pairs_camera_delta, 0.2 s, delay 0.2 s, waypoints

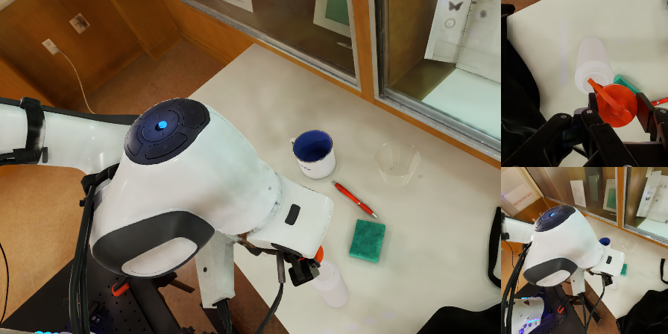R 88 134 515, 45 48 75, -24 -74 63, 41. Camera 730, -34 -53 -78

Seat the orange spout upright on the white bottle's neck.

position x=+2 y=+24 z=+4 rotation rx=+1.5 ry=+0.4 rz=-0.3 grip=-40
